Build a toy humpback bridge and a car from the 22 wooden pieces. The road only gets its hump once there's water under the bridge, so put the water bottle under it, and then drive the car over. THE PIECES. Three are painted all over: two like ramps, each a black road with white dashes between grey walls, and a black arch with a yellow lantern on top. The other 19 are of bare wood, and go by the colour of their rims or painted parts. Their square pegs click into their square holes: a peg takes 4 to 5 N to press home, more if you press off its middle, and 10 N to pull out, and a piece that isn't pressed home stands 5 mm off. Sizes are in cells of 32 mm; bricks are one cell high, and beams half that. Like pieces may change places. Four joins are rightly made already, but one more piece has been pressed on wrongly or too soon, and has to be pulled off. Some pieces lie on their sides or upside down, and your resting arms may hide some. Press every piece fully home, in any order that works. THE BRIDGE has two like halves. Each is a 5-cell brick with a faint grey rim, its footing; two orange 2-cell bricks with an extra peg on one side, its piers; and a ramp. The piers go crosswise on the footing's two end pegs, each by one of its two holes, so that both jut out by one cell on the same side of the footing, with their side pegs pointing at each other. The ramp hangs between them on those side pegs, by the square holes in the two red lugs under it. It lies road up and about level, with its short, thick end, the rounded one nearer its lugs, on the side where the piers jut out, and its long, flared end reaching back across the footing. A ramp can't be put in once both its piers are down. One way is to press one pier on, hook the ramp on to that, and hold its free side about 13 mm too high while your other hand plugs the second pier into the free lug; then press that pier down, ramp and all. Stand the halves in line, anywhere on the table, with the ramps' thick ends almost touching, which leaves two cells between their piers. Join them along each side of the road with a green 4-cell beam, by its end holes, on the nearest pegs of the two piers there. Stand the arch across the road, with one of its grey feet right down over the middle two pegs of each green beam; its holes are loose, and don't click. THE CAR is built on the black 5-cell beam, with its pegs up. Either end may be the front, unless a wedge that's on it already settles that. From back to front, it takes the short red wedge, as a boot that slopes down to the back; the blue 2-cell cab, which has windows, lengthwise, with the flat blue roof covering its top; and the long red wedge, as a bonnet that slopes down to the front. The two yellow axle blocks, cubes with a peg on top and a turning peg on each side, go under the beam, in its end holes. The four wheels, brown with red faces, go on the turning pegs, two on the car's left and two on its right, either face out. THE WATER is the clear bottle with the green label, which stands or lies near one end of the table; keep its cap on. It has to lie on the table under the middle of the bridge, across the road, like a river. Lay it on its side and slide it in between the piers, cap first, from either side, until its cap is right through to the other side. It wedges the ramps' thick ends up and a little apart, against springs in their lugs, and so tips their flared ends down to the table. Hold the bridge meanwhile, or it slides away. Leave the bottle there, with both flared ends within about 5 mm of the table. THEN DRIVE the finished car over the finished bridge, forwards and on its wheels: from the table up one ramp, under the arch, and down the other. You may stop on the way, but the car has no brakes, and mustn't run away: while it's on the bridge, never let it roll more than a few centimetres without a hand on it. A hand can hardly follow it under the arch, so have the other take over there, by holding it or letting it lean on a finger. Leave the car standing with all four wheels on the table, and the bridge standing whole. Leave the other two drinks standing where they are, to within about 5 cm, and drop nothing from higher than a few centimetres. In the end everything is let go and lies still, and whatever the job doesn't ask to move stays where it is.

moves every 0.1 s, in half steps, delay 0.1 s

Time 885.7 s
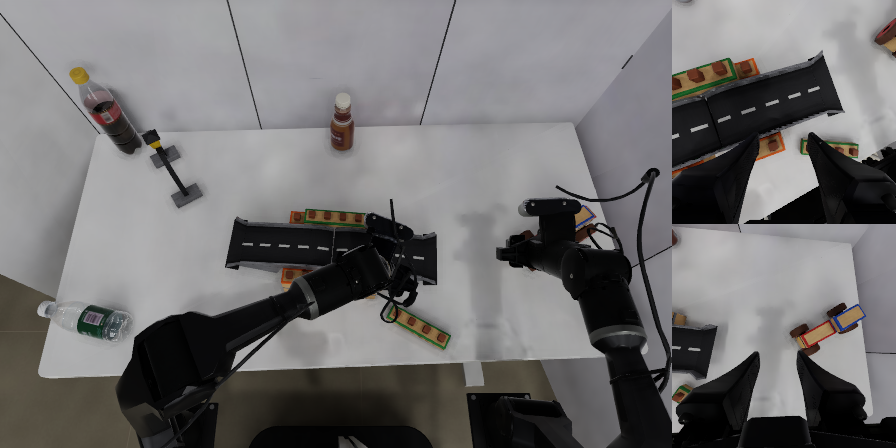C565 R590677325505585552600495500047 L525688315520593532590496457059

R536476505517520504500 L538512456500504504500
R544476502519522503500 L541512453500504506500
R553474502520526502500 L550516443500506506500
R558476500522528502500 L549518439500506506500
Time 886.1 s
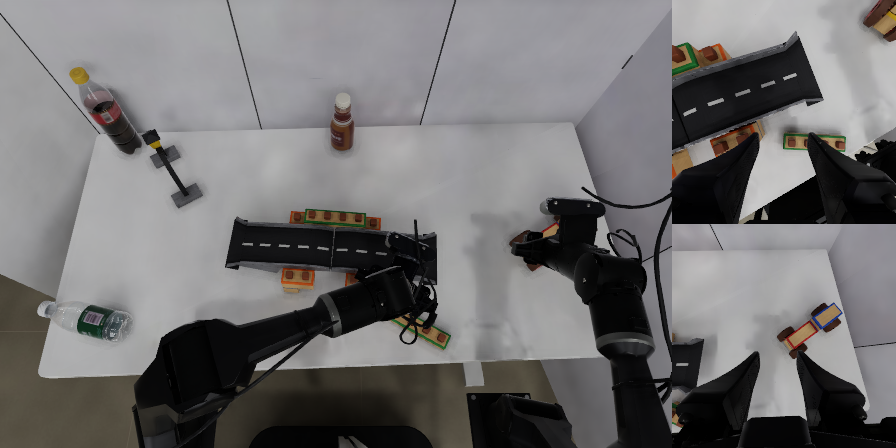C565 R597674325511581557599495488047 L533691307519593530589498454059

R555478497522528502500 L541516442500506506500
R550482497520526502500 L532512452500504504500
R532484498517518504500 L518504471
R529484497516516502500 L514502477502500504500
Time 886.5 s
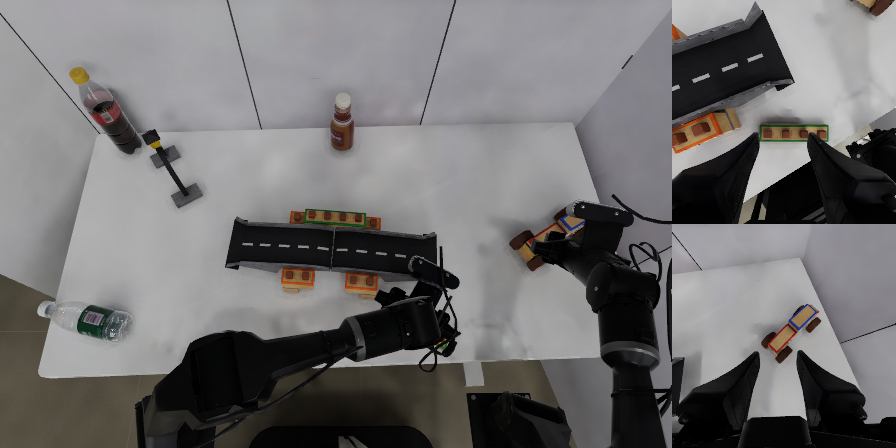C565 R606673325519576562596497474047 L540695298517594529587500450059

R526484496515516500500 L511502478
R528484495515516500500 L512502478502502504500
R526484496513514501500 L509502479
R521484498511510500500 L507500484
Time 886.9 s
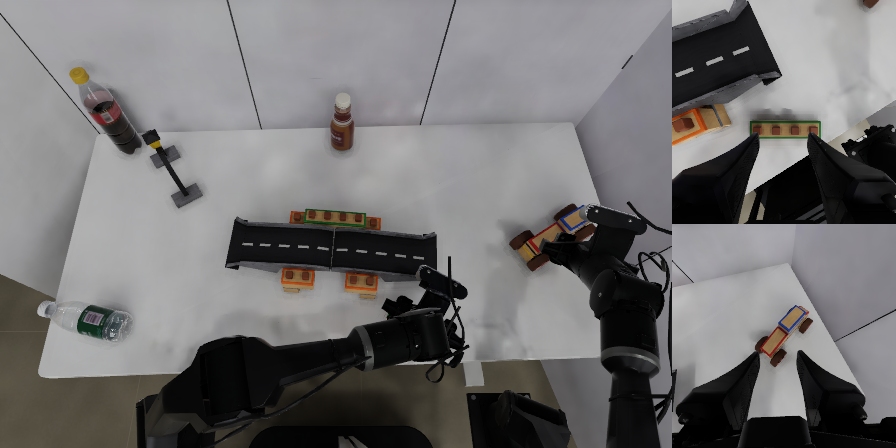C565 R610673324524573564594499466047 L543696294517594529586500449059

R516484498511508500500 L503498490
R516484498511508500500 L500496496
R518484497511510500500 L497494499
R518484497510510498500 L497494499
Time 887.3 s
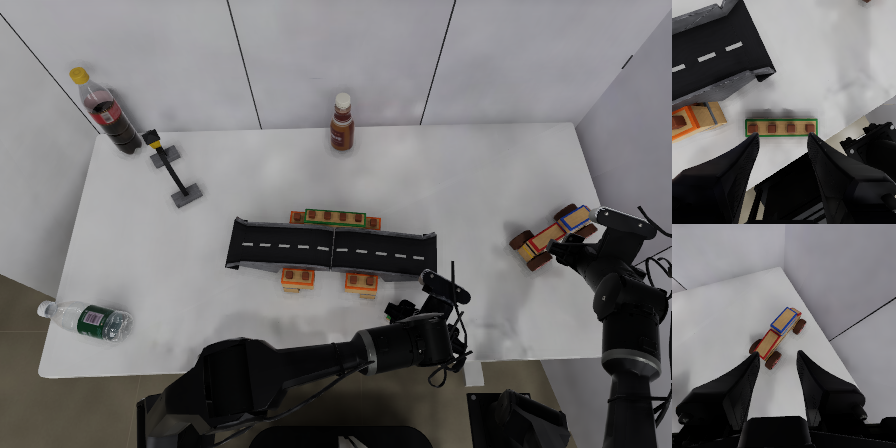C565 R613673323527571565592500462047 L544696293517594529586500449059

R512486497510506498500 L499496498
R508486499508504499500 L499496498
R504486500506502500500 L499496498
R503486501 L499496498
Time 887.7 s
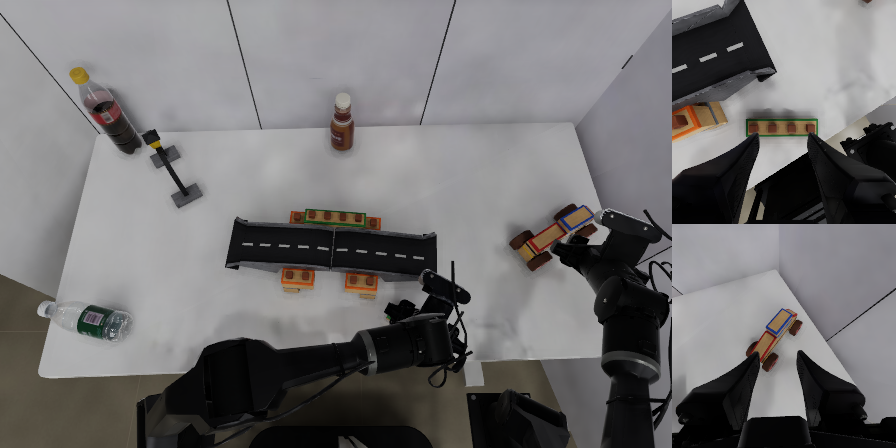C565 R615673323529570565591500459047 L544696293517594529586501449059

R501486502506502500500 L499496498
R501486502506502500500 L499496498
R501486502
R501486502
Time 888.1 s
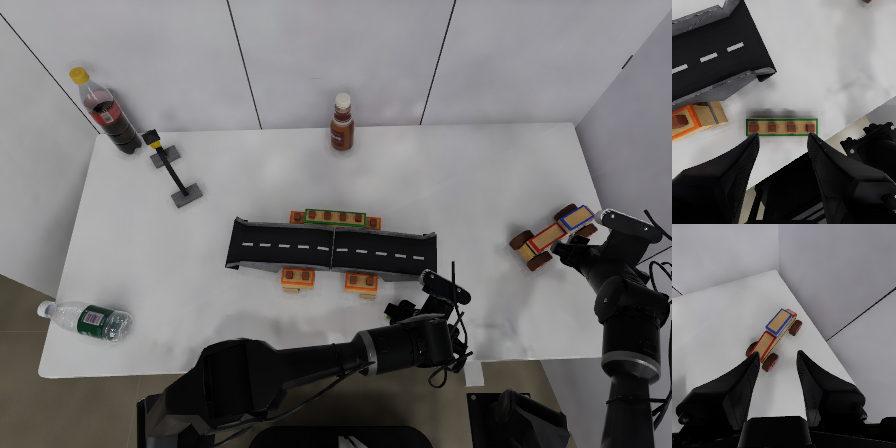C565 R615672323529570565591500459047 L544696293516594529586501449059

R501486502
R501486502
R501486502
R501486502
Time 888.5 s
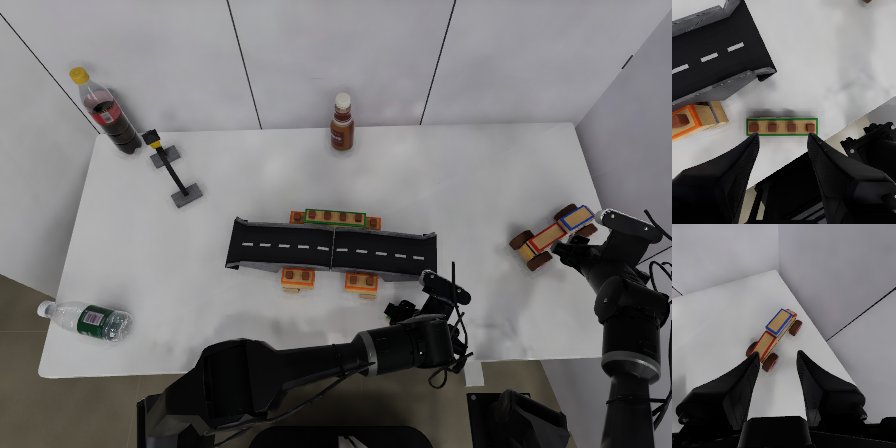C565 R615672323529570565591500459047 L543696293516594530586501449059

R501486502
R500488500
R500492500
R500494500
R501494502
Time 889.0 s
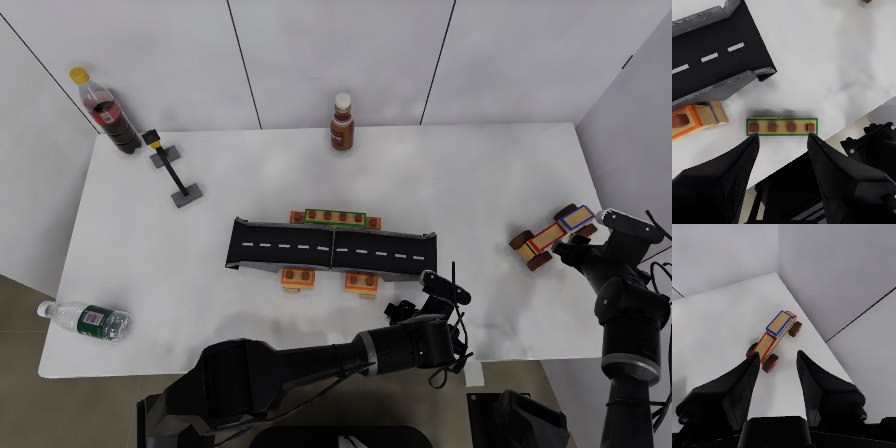C565 R615671323530569566591500459047 L543696293516594530586501449059

R501494502
R500494500
R501494502
R501496502
R501494502
R500494500
R500496500
R500496500
R500496500 L500506504
R501494502 L500510506
R500496500 L499514509
R500496500 L496520512
R500496500 L497524514
R501496502 L498524512
L499520509
L498514505
L498512505
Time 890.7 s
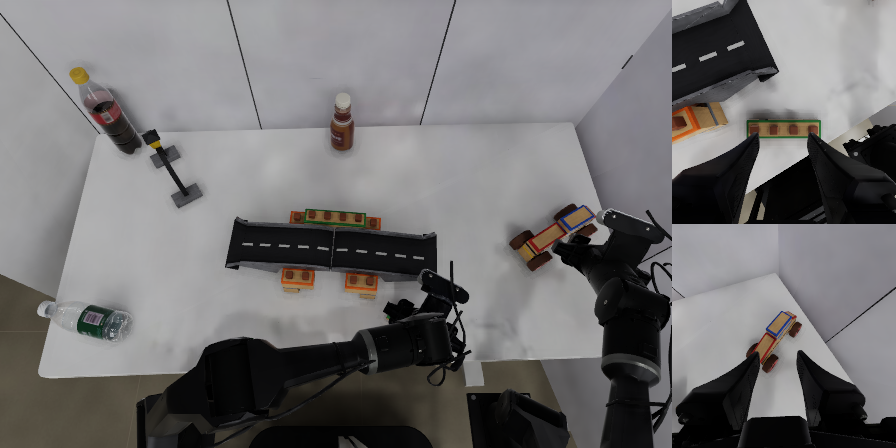C565 R615671323530569566591500459047 L543697294516594530586502449059

L498512505
L499510507
L500510506
L500508504
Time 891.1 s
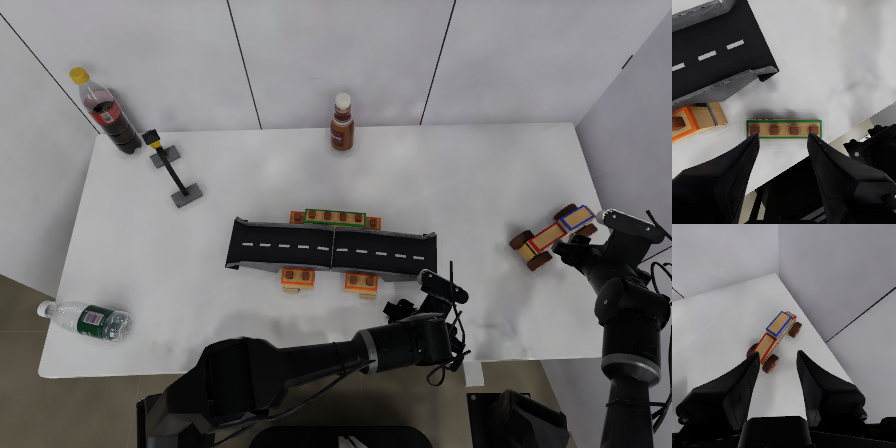C565 R615671323530569566591500459047 L543698294516594530586502449059

L500508504
L500508504
L500508504
L499508503
L499508503
L500508504
L500508504
L500508504
L500508504
L500508504
L499508503
L499506503
L499504503
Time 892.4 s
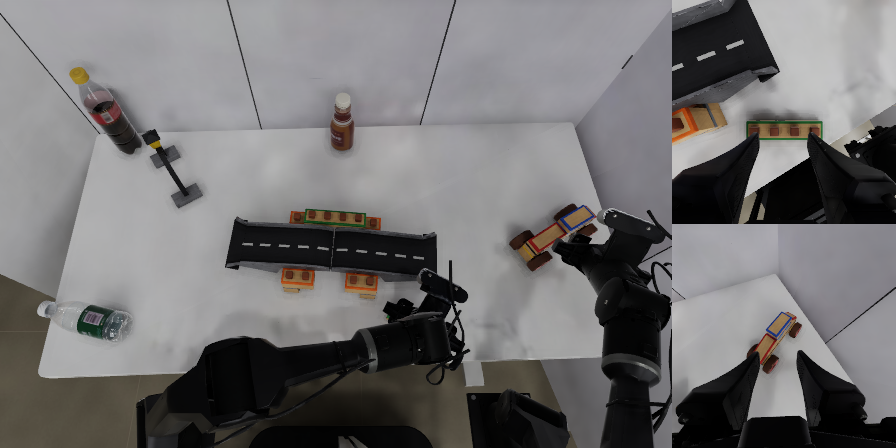C565 R615671323530568567591501458047 L543699294516594530586501449059

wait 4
L503514501
L505524502
L505522502
L504522505
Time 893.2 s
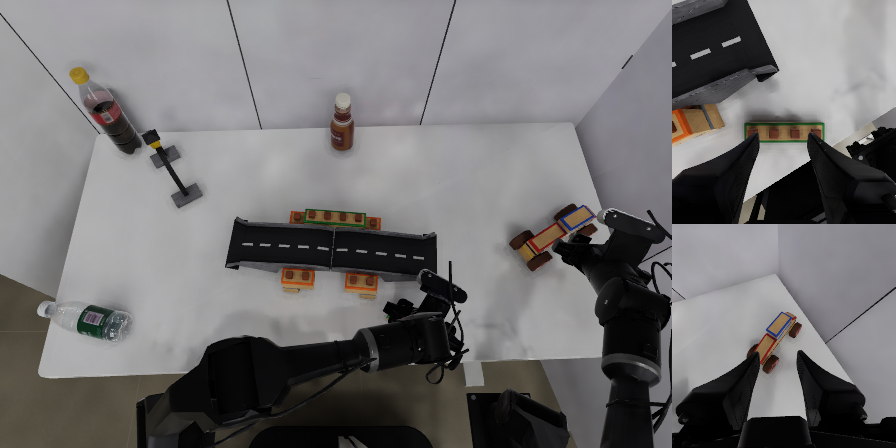C565 R615671323530568567591501458047 L543701295516594529586502449059

L502518506
L502516506
L502518504
L502518504
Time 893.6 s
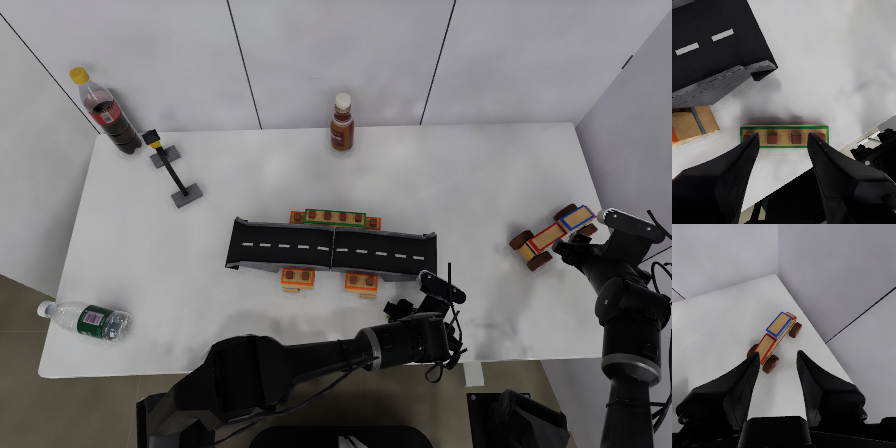C565 R615671323530568567591501458047 L544704296516594529586502448059

L502518504
L502512504
L501506502
hold
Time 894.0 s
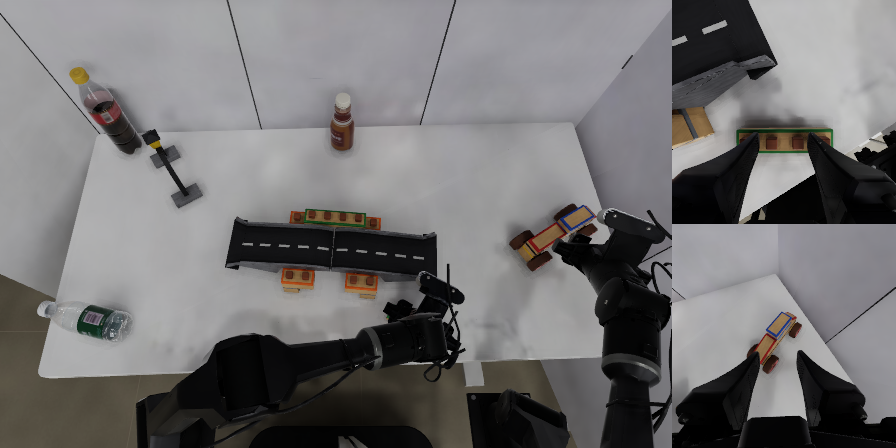C565 R615671323530568567591501458047 L544707296516594529586502448059

hold
hold
L500500500502498499475
L500500500502498499475
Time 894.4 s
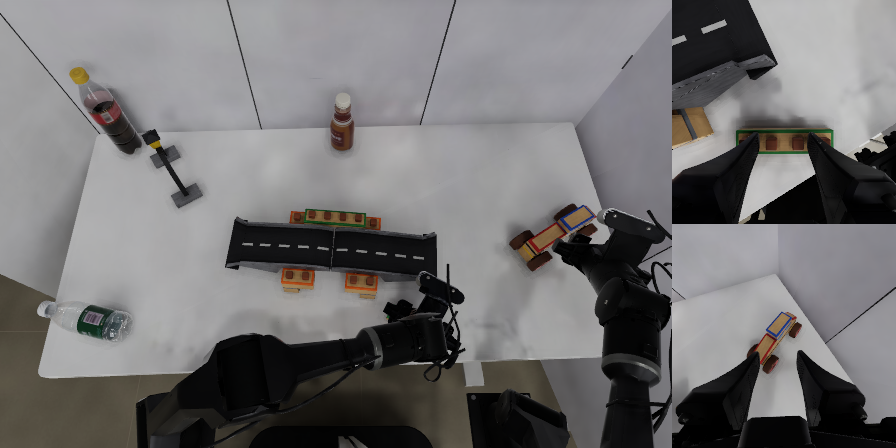C565 R615671323530568567591501458047 L544707296516594530586502449052

L502500499500498500487
L501500497500500500489
L501500497500500500489
L501500497500500500489
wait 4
L498476496
L495450498498500501490
L470458495486494502490
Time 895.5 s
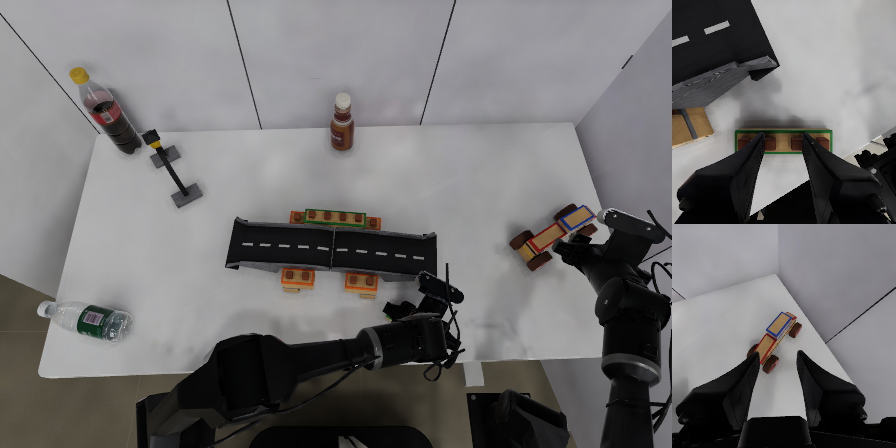C565 R615671323530568567591501458047 L544706297516594530586502450044

L445468492473488502490
L428482488461482501490
L418492484458478502490
L419494477457478500490
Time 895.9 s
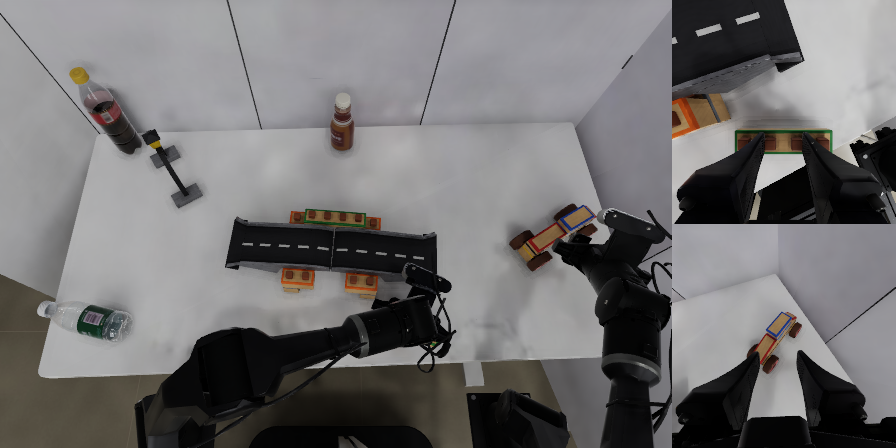C565 R615671323530568567591501458047 L537703296514597519590496456044

L423490471456478498490
L430484466457480496490
L434478464457480494490
L436468474467482492490
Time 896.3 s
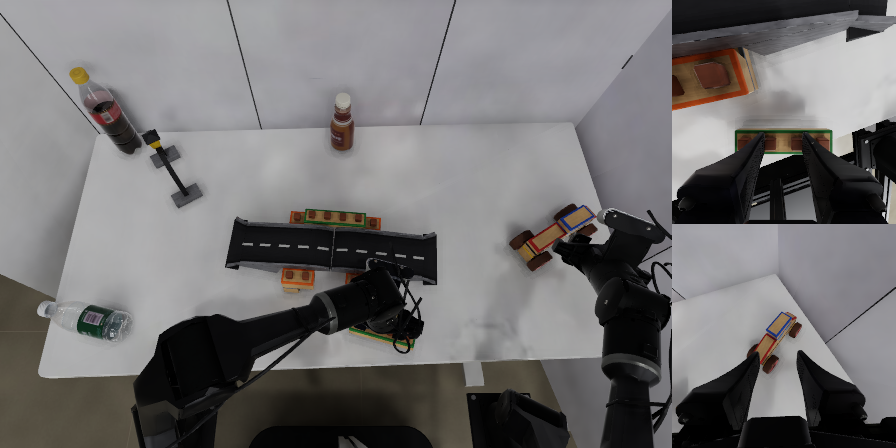C565 R615671323530568567591501458047 L524702293513599498595487471044

L438460484477486490490
L431442511498494490490
L426430535516502491490
L416420549530506494490
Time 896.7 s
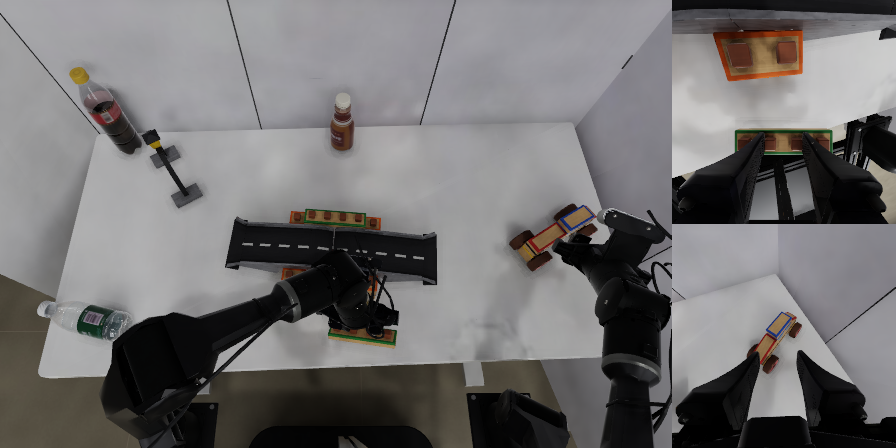C565 R615671323530568567591501458047 L514696293518598491596480481044

L409418559538508498490
L402418557541508500490
L397420555542506502490
L392422548543504504490
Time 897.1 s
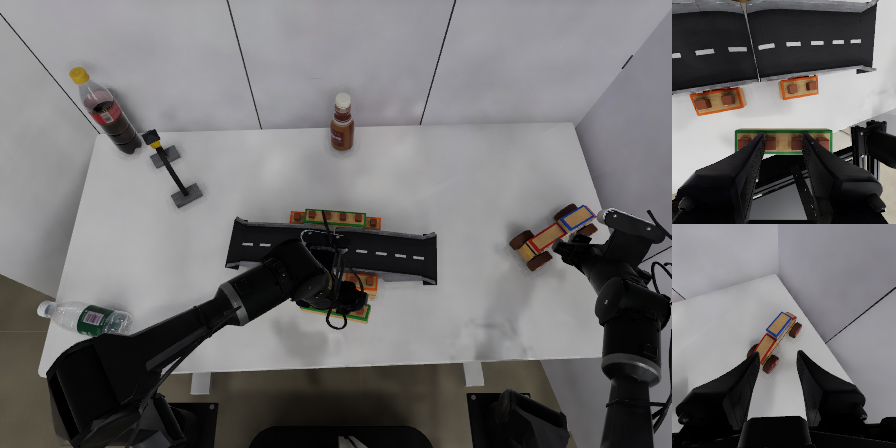C565 R615671323530568567591501458047 L500683302521597511595482474044

L391424545543504506490
L388424539544502508490
L387424535545502510490
L384424528544500512490
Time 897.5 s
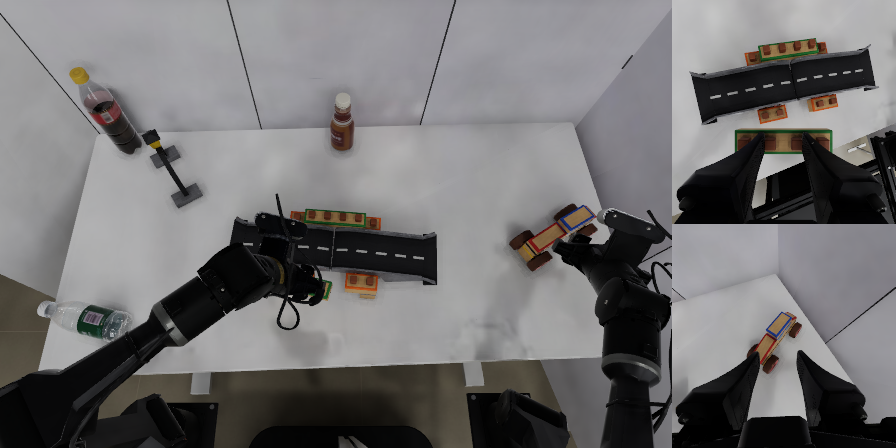C565 R615671323530568567591501458047 L483671309518592533595492469044

L384426523544498512490
L394434515539498512490
L404442509535496512490
L415450504531496513490
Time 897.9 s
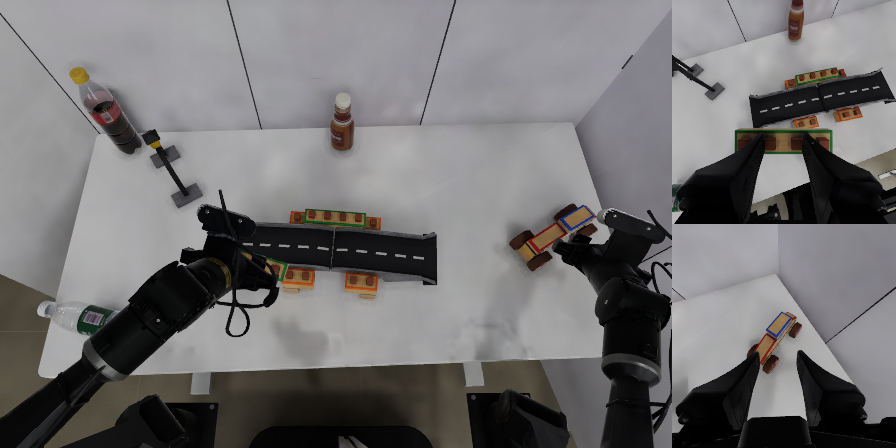C565 R615671323530568567591501458047 L465660313513583554595505470044

L418452501529496514490
L418452499529494514490
L435462499523494510490
L474480506510494504490
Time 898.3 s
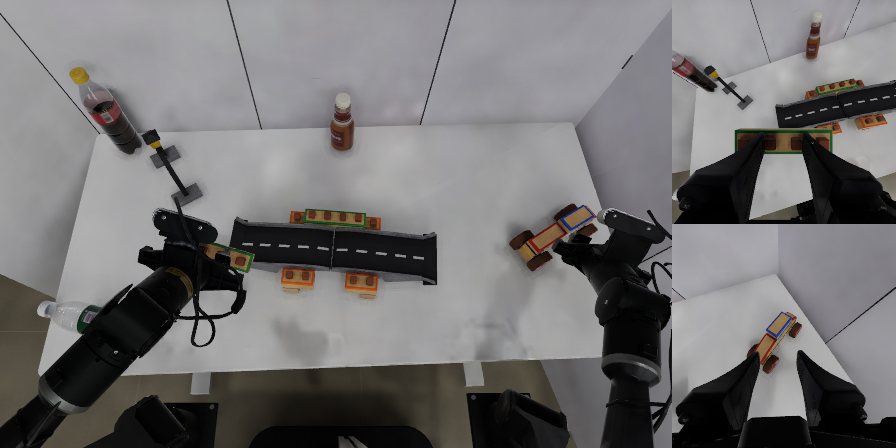C565 R615671323530568567591501458047 L452652313506573568596515475044

L510498515497494499490
L544514519489496494490
L566522523484496492490
L575528519480496489490
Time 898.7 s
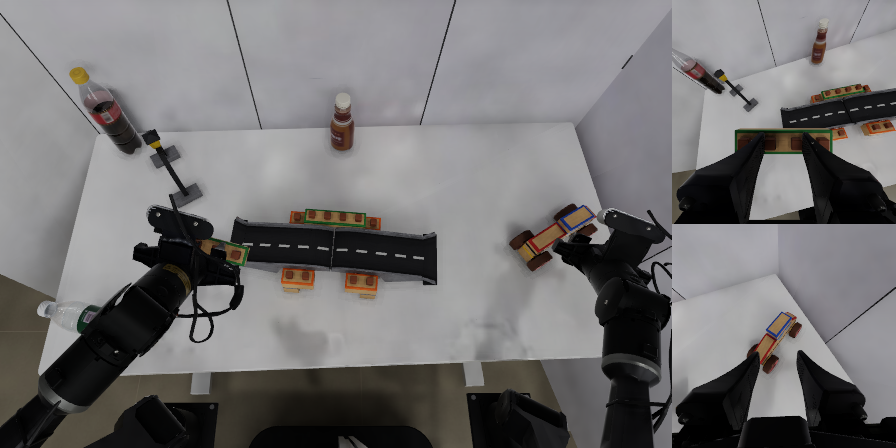C565 R615671323530568567591501458047 L453652316504573568596516478044

L579532513478494489490
L580536511478494489490
L578534507478494489490
L577540503479492491490
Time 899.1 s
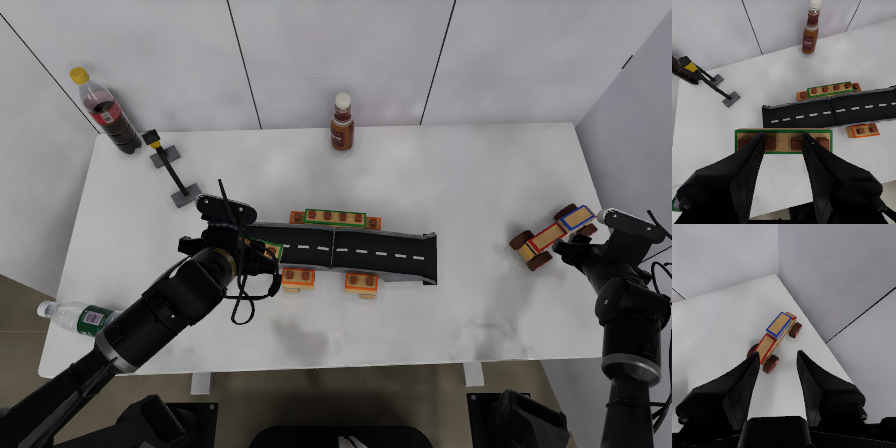C565 R615671323530568567591501458047 L466659319505581559597510478044

L577542499477492492490
L575544498478492494490
L573544494478490494490
L572546492479490496490
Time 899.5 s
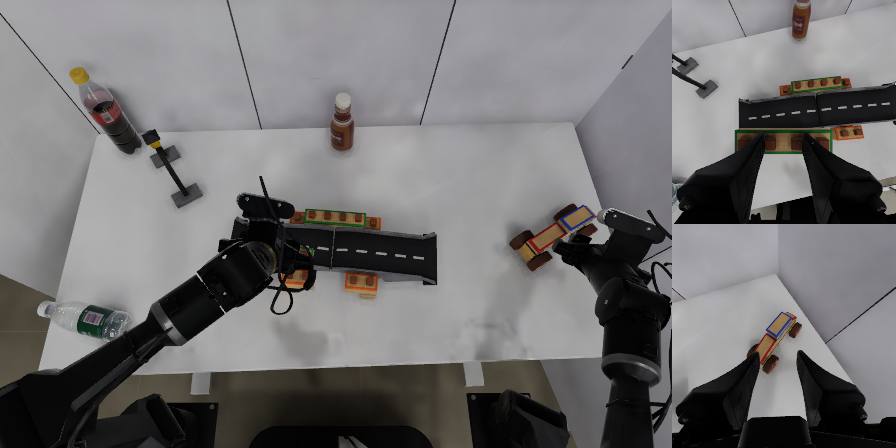C565 R615671323530568567591501458047 L478667320505587550598505481044

L567546490481490495490
L544528491488494496490
L537522489488494498490
L537518489490494497490
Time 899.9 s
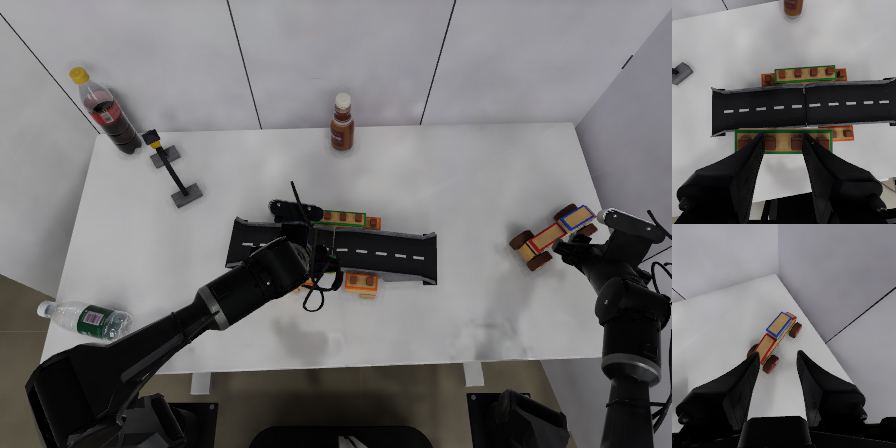C565 R615671323530568567591501458047 L488675319503591542599503485045

L537520489490494497490
L530520488490496497490
L522512491493496499490
L520508492493496499490
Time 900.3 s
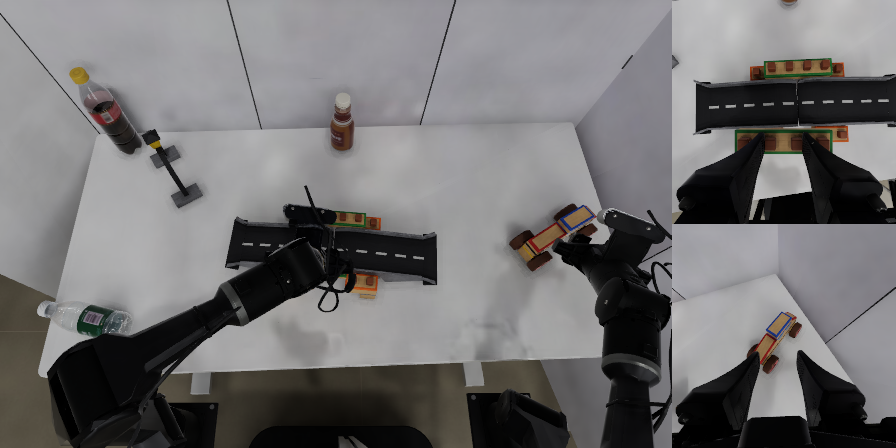C565 R615671323530568567591501458047 L493679318502592538599503487045

L519506492495496498490
L516506491493498499490
L516508491493498499490
L516508491493498499490
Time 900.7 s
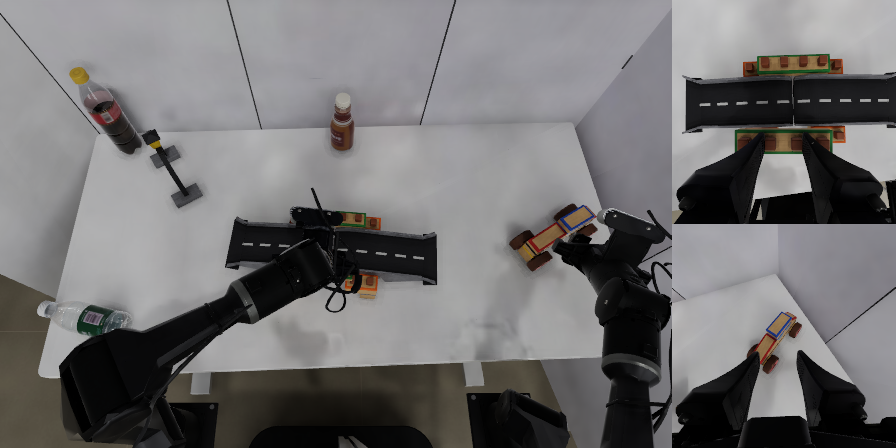C565 R615671323530568567591501458047 L495682318502593536599502488045

L515506490495498498490
L511502491
L508496493
L507496495
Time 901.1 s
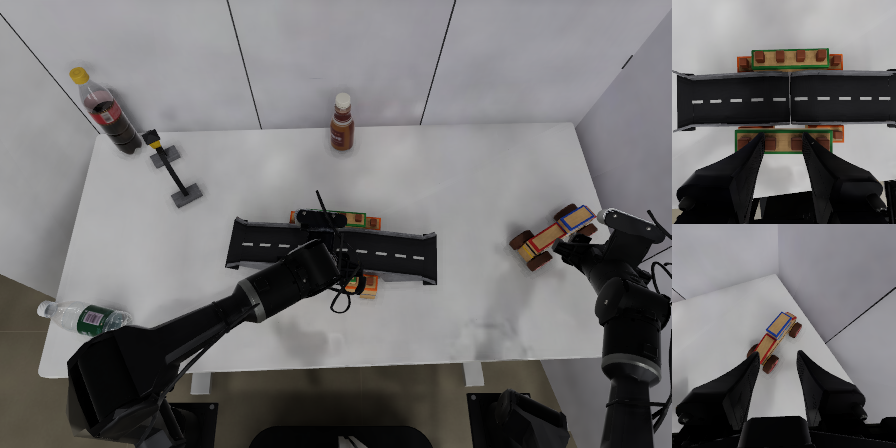C565 R615671323530568567591501458047 L496683317502594535599502489045

L505494496
L505494496
L505494496
L505494496
L505494496
L503496497
L502498495
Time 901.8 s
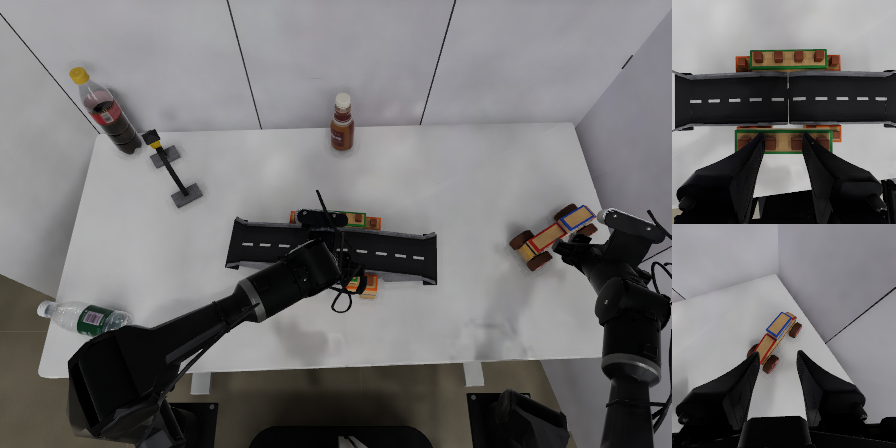C565 R615671323530568567591501458047 L497683317503594535599501489045

hold
hold
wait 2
L504502500
L509504501
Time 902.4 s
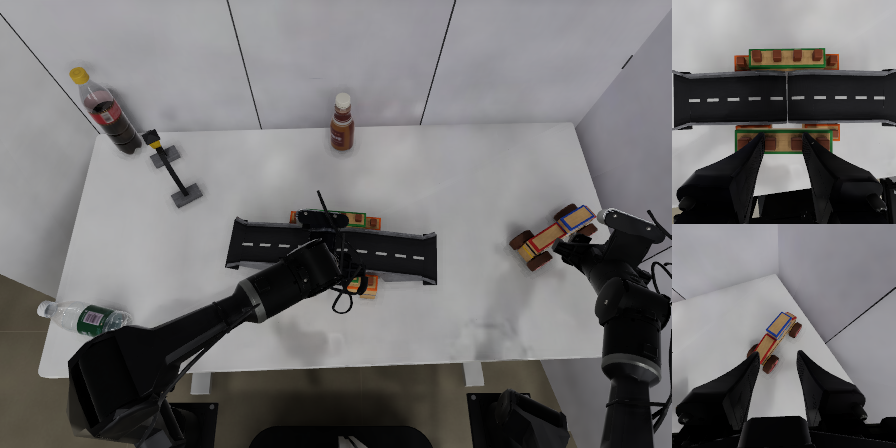C565 R615671323530568567591501458047 L498683316503594534599501489045

L511506500500498500490
L511508500
L507512501
L503514501
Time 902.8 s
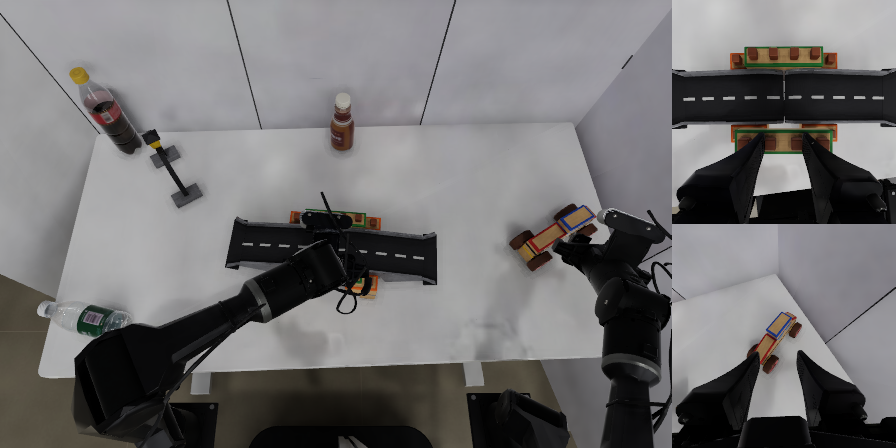C565 R615671323530568567591501458047 L499684316503594534599501490045

L501514502
L501516502
L501516502
L499516503
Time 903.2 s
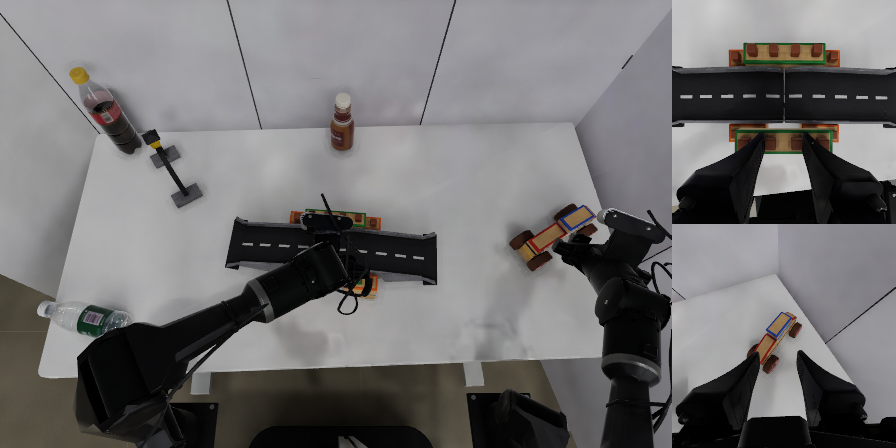C565 R615671323530568567591501458047 L499685316502594533600501491045

L500516504
L500514504
L500512504
L500508504
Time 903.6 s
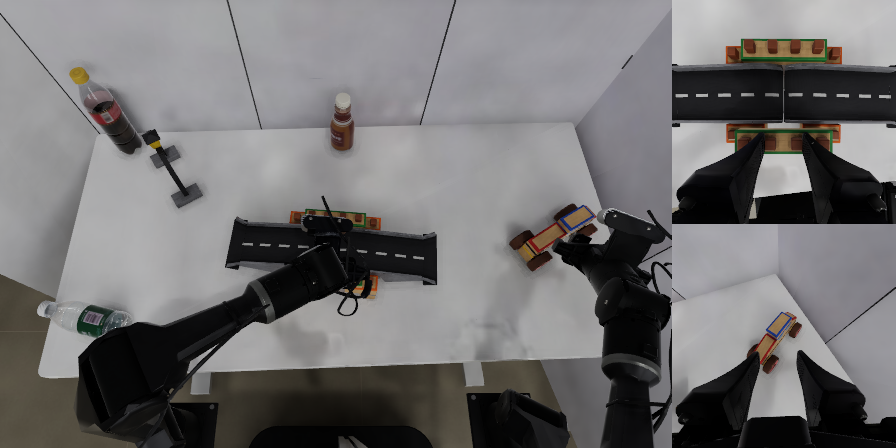C565 R615671323530568567591501458047 L499687316502594533600501491045

L500508504
L498506505
L498506505
L498506505
L498506505
L500506504
L500504504
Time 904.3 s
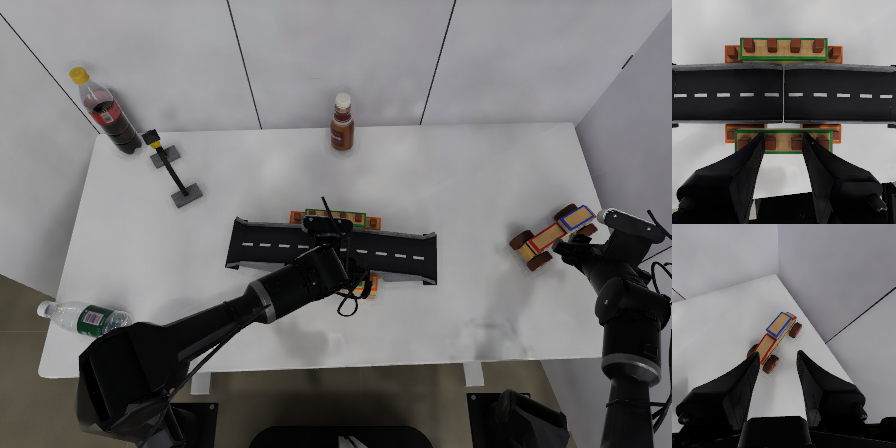C565 R615671323530568567591501458047 L499687316502594533600501491045

hold
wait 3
L498504501
L498504501
L499504503
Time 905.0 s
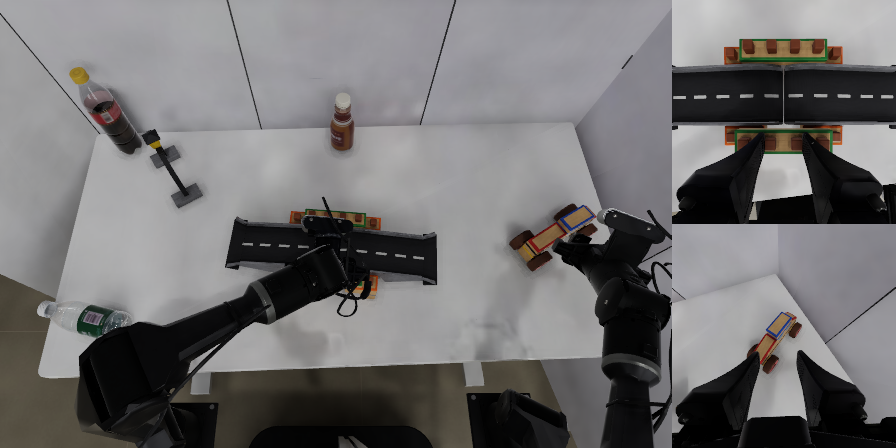C565 R615671323530568567591501458047 L499688316502594534599501490045

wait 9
L500502500
hold
L502504499501500502490
L502504499
L499506498
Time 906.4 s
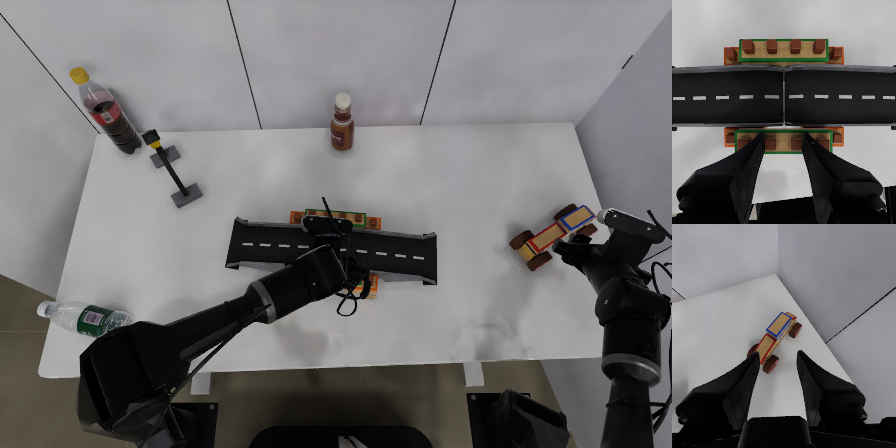C565 R615671323530568567591501458047 L499688317502594534599502490045

L501508497499500503490
L500510496
L500512496497500503490
L500514496
L500514494496500506490
L500514496
L500514496
L498514494
L498514496
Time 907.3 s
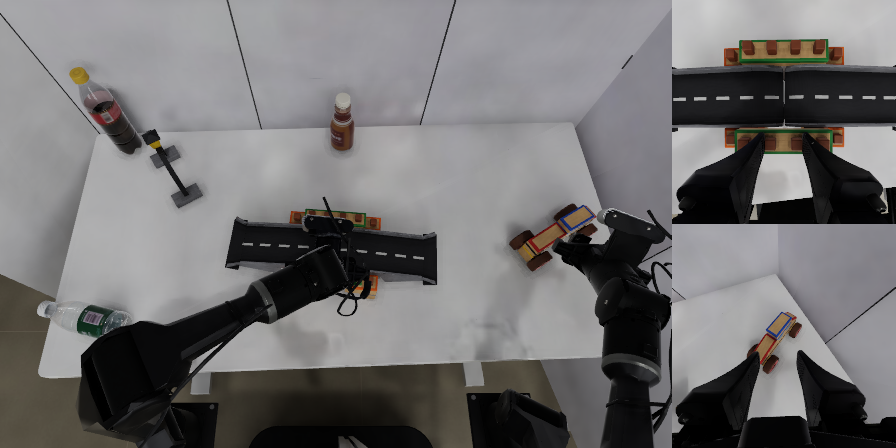C565 R615671323530568567591501458047 L499688317502594534599502490045

L498514496
L498514496
L498514496
L498514496
L498512496
L498512496
L498510496
L498510496
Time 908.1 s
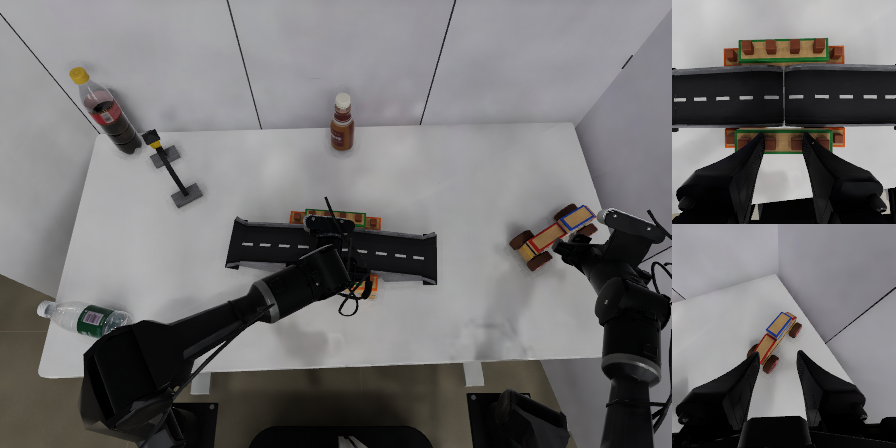C565 R615671323530568567591501458047 L500688317501594534599503490045

L498510496
L497510497
L497510497
L498510496
L498510496
L498510496
L498508494497498499490
L498506494
L498506494
L498506494497496499490
L497508493497496497490
L497508493497496497490
L499510492496496500490
L499512492496496500490
L499512492496496500490
L499514492496496500490
L499514492496496500490
L499514492496496500490
L499514492496496500490
L499514492496496500490
L497512493
L497512493
L497512493
L498512494
L497512493
L498512494
L498512494
L497512493
L497512493
L498512494
L500508494
L500504494499496498490
L502500495
L503498497500496496490
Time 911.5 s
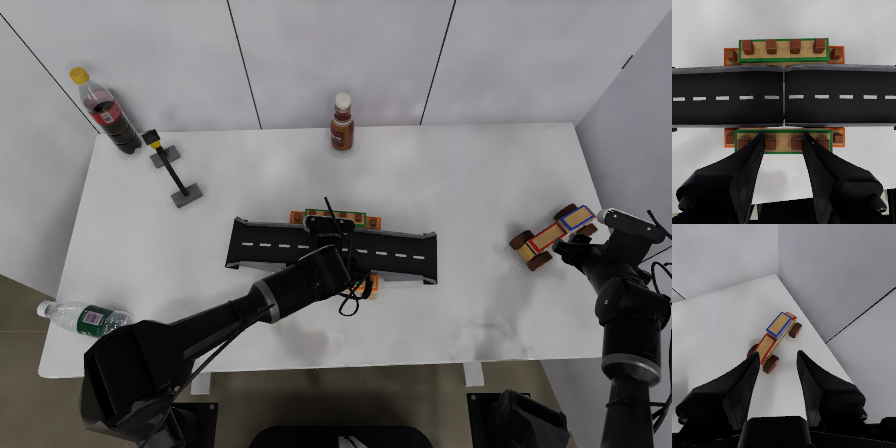C565 R615671323530568567591501458047 L500688317501594534600503491045

hold
L501488497
L501492497
L500496496499502498490
L498496496
L498498496
L497500497498502501490
L497502497
L497502497
L498500494
L498500494
L496500495
L497500497
L497502497
L497500497
L498500494
L498500494
L498502494
L497502497
L497500497
L497500497
L496508495
L496514495496500502490
L495518493495500504490
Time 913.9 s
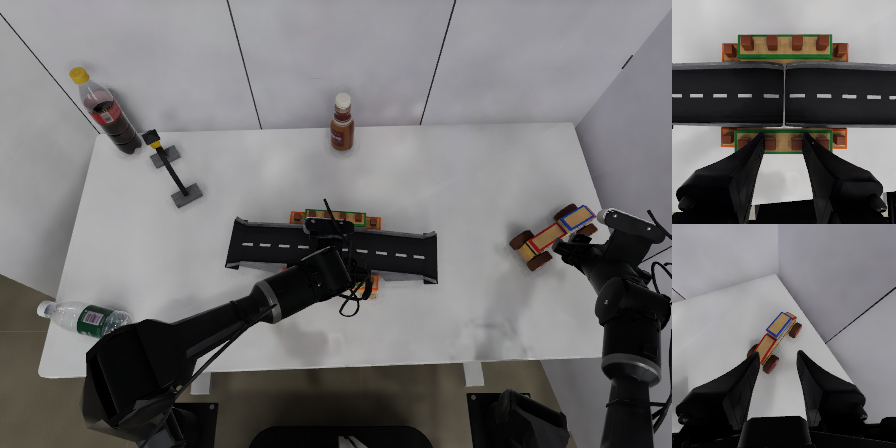C565 R615671323530568567591501458047 L500690317500594534600502492045

L493520492493500505490
L492522490493500505490
L491524489494500507490
L491524489494500507490
L492522490493500505490
L490522491494500507490
L490524491494500507490
L484540483489500511490
L478556479485498517490
L472570473480498521490
L467580466477498524490
